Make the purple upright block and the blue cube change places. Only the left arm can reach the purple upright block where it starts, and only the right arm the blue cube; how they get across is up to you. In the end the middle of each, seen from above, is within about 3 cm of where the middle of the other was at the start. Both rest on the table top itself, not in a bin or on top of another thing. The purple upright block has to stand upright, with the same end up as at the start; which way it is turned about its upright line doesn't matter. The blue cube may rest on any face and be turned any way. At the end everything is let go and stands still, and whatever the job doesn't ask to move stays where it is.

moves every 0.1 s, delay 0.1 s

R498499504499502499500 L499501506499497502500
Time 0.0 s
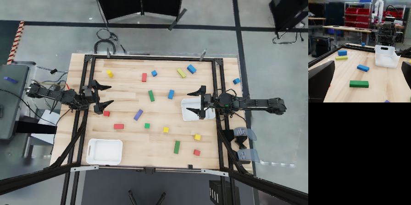C575 R546701306402515512487495401080 L444689314597498523523493403079

R497498507499505497500 L498503513499494504500
R496496513498509496500 L495503522497489507500
R495495517497511495500 L493504528496485509500
R494495523496514493500 L490505536494481510500
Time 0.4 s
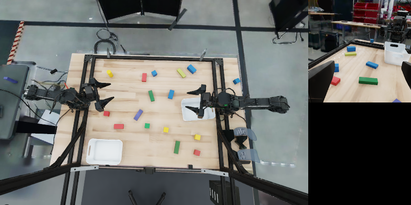C575 R544700310404521521477493403080 L442689322593507536537492407079

R494494526496515493500 L487505541494479511500
R496493530495518492500 L484504543492478511500
R497494532494519492500 L482505543491477512500
R500493533494519492500 L478504543490476511500
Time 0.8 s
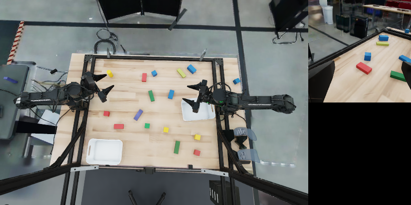C575 R543698320413531538458491410080 L437691337578523558561492421079

R502494534494519492500 L476504542490476509500
R506494534493519493500 L472503542489476508495
R508494535493520494500 L470503541489477507495
R511496534492520494500 L466502541489477506500
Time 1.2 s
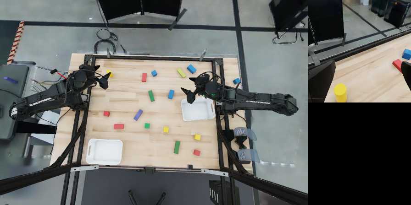C575 R545696335432546557431489428080 L426692356547544577587493451075

R512496533493520494500 L464501539488477505500
R515497532492519494500 L459499537488476504500
R517498532492519494500 L456499536489476503500
R521499531492520495495 L452500534489475502500
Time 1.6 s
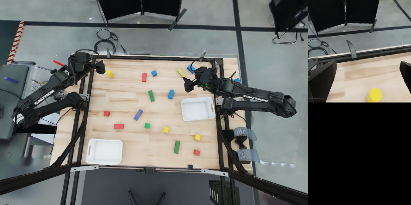C575 R551695346451556567415489448080 L412692370521557579598493479075

R522500530492519496495 L449500532489475501500
R526501528492519496500 L444500529489475500500
R528501527491520496500 L441501527489476499500
R530501524491520497500 L436500523490475498495
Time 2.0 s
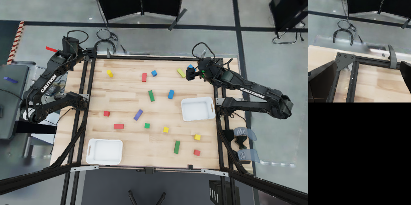C575 R562695359477568570403490477076 L389693384490571569598495519075

R532501523491520498500 L433501520490475498495
R534501520492520498500 L430501514491475497500
R535501518492520498500 L428500510492476497500
R537502514492520499500 L428500504493477496500
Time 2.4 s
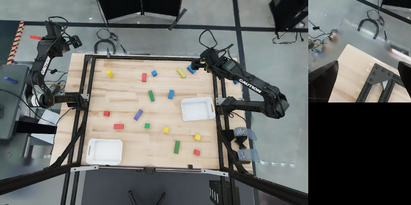C575 R574695366496575566400491503076 L365693391473579555588497548071

R539503512492520499500 L428501500493477496500
R540506507492520499500 L428500494494478496500
R541507505492520500500 L428499490496479496500
R542509501493521501500 L429500484496480496500
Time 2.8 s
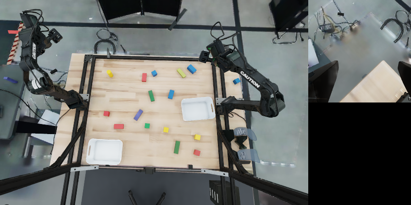C575 R592697370516583554407495536076 L332694391462585535565498576071

R542512498493521501500 L431501480496480496500
R542515493493520501500 L433502475497481497495
R542518490493520501500 L434505472498481497495
R541520485494521502500 L436510468498482497500
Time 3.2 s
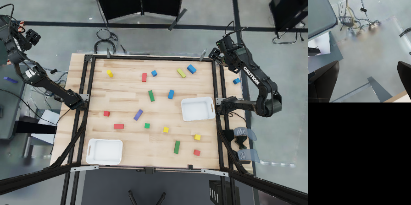C575 R606701367527587541419498559076 L308694384458588522545499589068

R540522481495521502500 L439514465499482497500
R536524477495520502500 L443519461499484497500
R534525475496519502500 L445521460499484498500
R527524475497517502495 L452523462499486499500
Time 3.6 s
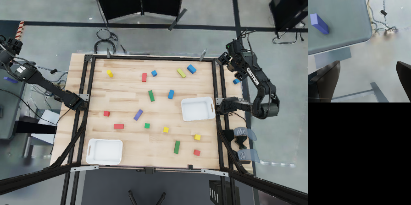C575 R623711357535590524442501581076 L281702368458590509519500598066

R523523475498515502495 L458523464500488499500
R516520479499512501500 L467521470500491499500
R513517482499510500500 L473518475500492500500
R508513486499507500500 L482514481500494500500
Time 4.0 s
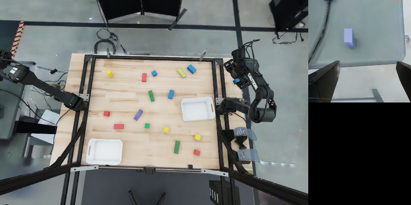C575 R629718349537591516456502590072 L267710357458591503506500600066

R507510489500506500500 L487511485500496500500
R503505494 L493506492
R501501498 L498502498
hold
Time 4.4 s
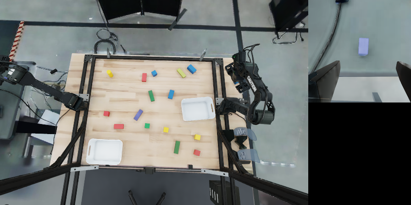C575 R631722346538591514462502593072 L263714352458591500501500600066

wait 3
R508504504 L496507499
R515509507 L492513499500502500500
R519517508 L489520498500504500500
R519523508 L488522497500505500500
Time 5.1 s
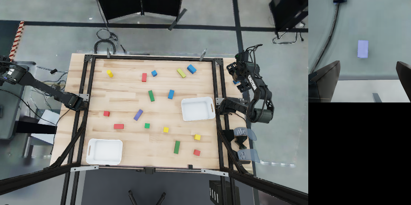C575 R636725348538591514462502593072 L260718352458591502504500600066

R515524507 L489521498
R512523506 L490519499
R509519504 L492516500
R507516502 L493512501
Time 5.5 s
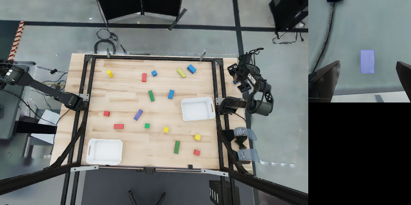C575 R641734350538591514463501593072 L257726351459591503507500600066

R505511502 L495508500
R503509501 L496506500
R501504500500499500460 L498503500500500500460
R500502499500500500460 L499501500500500500460
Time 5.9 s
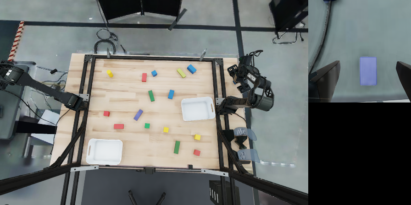C575 R643737350538591514462501593065 L255728351459591503507499600060

R500501500500500500460 L500500499500499500460
R500501500500500500460 L500500500500500500466
R500500500500500500471 L500500501500500500478
R500501499499500500471 L500500500499500500486
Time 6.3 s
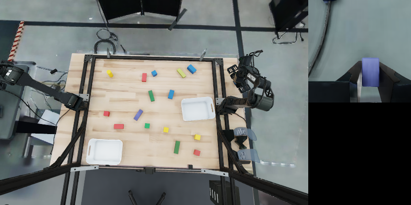C575 R643737351538591515462501592030 L255728351458591503507499600015

R500501499499500500471 L500501500500500500486
L500500500500500500486
R500493500 L501493500
R500486500 L500487500
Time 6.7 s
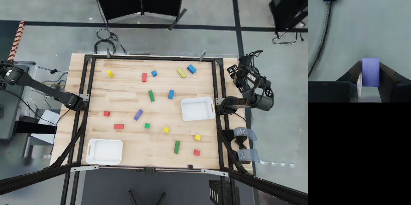C575 R643737350538591514462501592030 L255728351459591503506500600014

R499477501 L501477501
R498471501501498500490 L502471501
R494472505501495500490 L505472504500502500490
R491476507500494500490 L507478506500503500490
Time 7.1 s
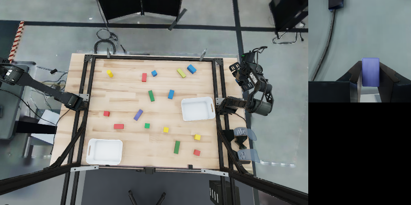C575 R642727351537592515460502591030 L256718352459591503507500600014

R491484506500494500490 L508485508
R492489505501495500490 L507489507500502500490
R496496503 L504494504
R499498502 L501498501
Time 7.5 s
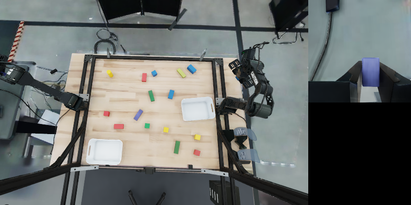C575 R639722353536592518453501588030 L259713355459591505510500599014

hold
hold
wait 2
R495496503500497500490 L507495505500502500490
R492493505500494500490 L513490511500504500490
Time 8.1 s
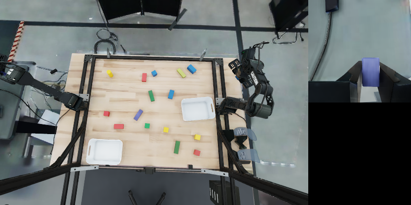C575 R639722354536591518453501588030 L259713355459591505510500599014

R486491508500490500490 L525488522500508500490
R482491509500488500490 L534488528500511500490
R476491512500485500490 L546492536500515500490
R472491514500483500490 L553495540500518500490
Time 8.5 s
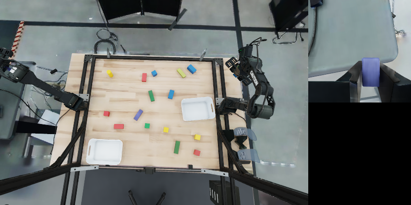C575 R632718357532592524439501579030 L272708365460591511525499597014

R467493514500480500490 L559499540499519500490
R464495514500479500490 L562500538500520500490
R462497512500478500490 L564501534500521500490
R461498511500478500490 L565501532500521500490
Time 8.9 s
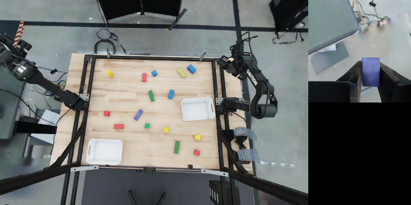C575 R620716363525592531421501561030 L294707378464591520547500588014

R460499508500478499490 L566501529500522501490
R459500507500478499490 L567501526500523501490
R458500505500478500490 L569501522499524500490
R457500503500479500490 L570500520500524500490
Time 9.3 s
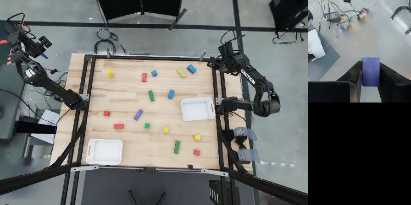C575 R602716367513592538405501530030 L324707390473591531575500566014

R456500500500479500490 L571500517500525500490
R456500498500478500490 L571501514500526500490
R455500495500478500490 L571500511500527500490
R454499494500478500490 L571501508500527500490
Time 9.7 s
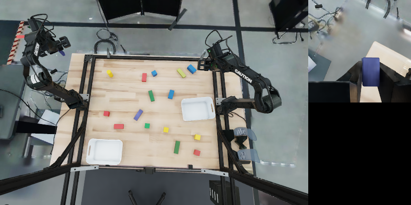C575 R584716367501592540400501500030 L353707395486591539594500535014

R453499491500478500490 L570500505500527500490
R453500488500478500490 L569501503500527500490
R453500485500478500490 L569499502500528500490
R453500482500479500490 L568500500500528501490
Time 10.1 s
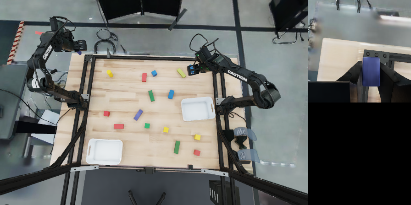C575 R566716363489592538405501470030 L381707396501591541600500497014

R453499479500478500490 L568500498500527501490
R453499476500478500490 L568500496500527500490
R454499473500478500490 L569499493500527500490
R454500470500478500490 L570499490500527500490
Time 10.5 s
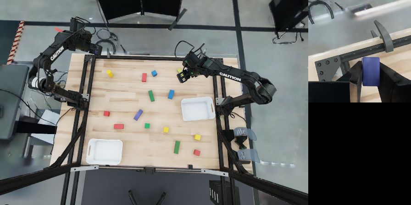C575 R549716355479592534416501446030 L405707394515591538594500465015

R456500467501478500490 L571499488500527500490
R457499464500479500490 L571500486500527500490
R458499459500479500490 L570499483500526500490
R459499458500479500490 L569499481501525500490
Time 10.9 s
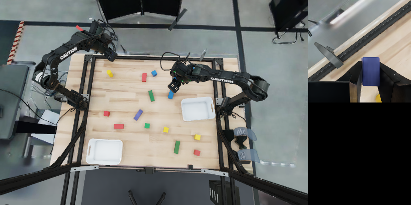C575 R529716340468592525439500421030 L437707387529591529571500429015

R463500455500479500490 L568498477501524500490
R465500455500480500490 L568499474500523500490
R470502455500481500490 L567498471500522500490
R473503456500482500490 L565499468500522500490
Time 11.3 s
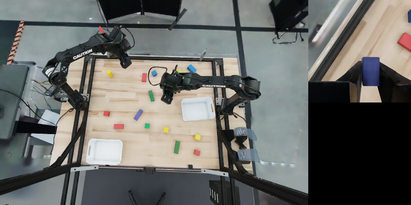C575 R516716325463592516460501408030 L461707378536591519547500412015

R478506458500484500490 L561500466500521500490
R480507460500486500490 L559501465500520500490
R484511464500488500490 L553504465500517500490
R485513467500489501490 L548507466500516500490
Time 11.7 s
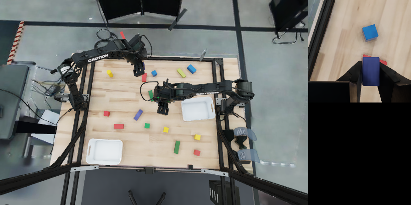C575 R507719309461592508481500402030 L485708364540591508521500402015

R489518472500490500490 L541512469500513500490
R491520476500492500490 L536515471500512500490
R495522484500495500490 L528521477500509500490
R497523489500497500490 L522524482500507500490
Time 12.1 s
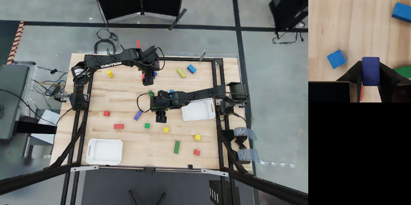C575 R503726299459591503494500400030 L500713351541591500502499400015

R498521495 L514526489501504500490
R499520497 L508527493500503500490
R500516499 L504524497
R500513500 L501520500
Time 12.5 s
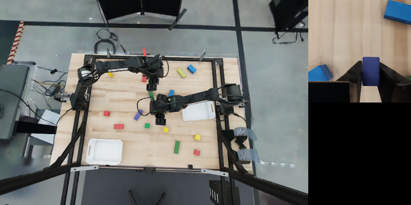C575 R502734297459591502496500400030 L505724347541591498497499400015

R500509500 L500513501
R500507500 L500510500
R501504500 L500505500
L500503500
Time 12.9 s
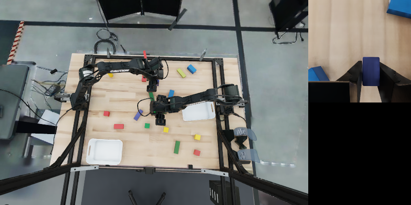C575 R502737297459591502496500400030 L505728347542591498496500400015

L499502499
hold
L499502499
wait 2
R500500500500499500526 L500501500500500500526
R500500500500499500526 L500501500500500500526
R500501500500500499523 L499501500500500501521
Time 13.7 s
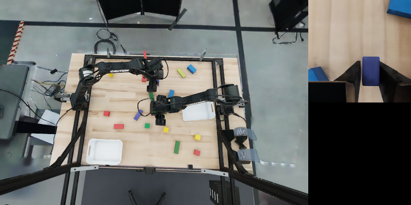C575 R502738297459591502496500400040 L505729347541591498496499400026

R499499500500500500506 L501498500
L501498500
hold
hold
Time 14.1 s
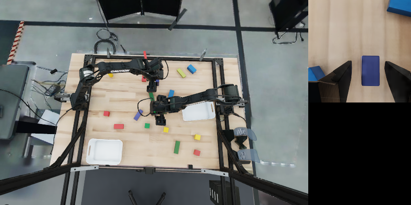C575 R502738297460592502496500400054 L505729346541591498496499400039

R504491500 L495493500
R509484500 L490484500
R520476502 L480476497500500500506
R528471504 L472471495500500500506
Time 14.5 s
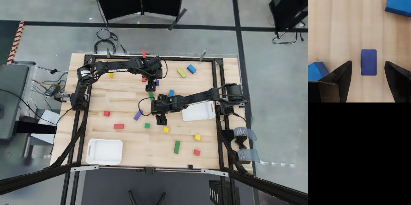C575 R506732297459591502496500400054 L501723346541591498496500400041

R536469519500500499506 L464475480500500500507
R541470532500500499506 L459479466
R534476548501500500506 L467490449500500500505
R525480557 L477497440
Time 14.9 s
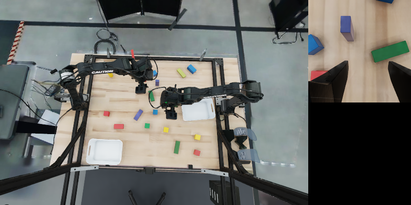C575 R520720308460592502496500400060 L487714335541591498496500400048

R511485564 L492504434499500500505
R502487565 L501507435
R491491559 L511507443499500500505
R484494551501499499500 L517508450
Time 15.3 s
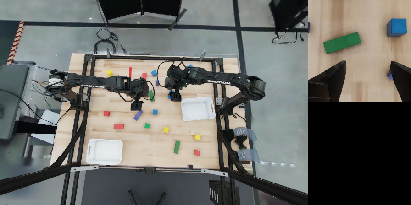C575 R522715331459591501496499400062 L485716312541591497495499400053

R478497537501499499506 L521507464500499500505
R476499527501499500506 L523506475
R479501514500500500506 L521504486500500500505
R483501507 L518503493
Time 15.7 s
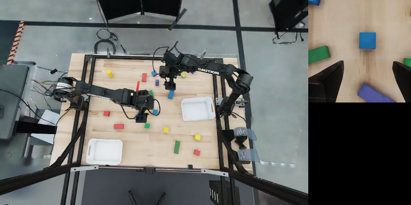C575 R513714345459591502496500400068 L493719297541591498496500400059

R491501502 L509501499
R497501500 L503501500
hold
hold
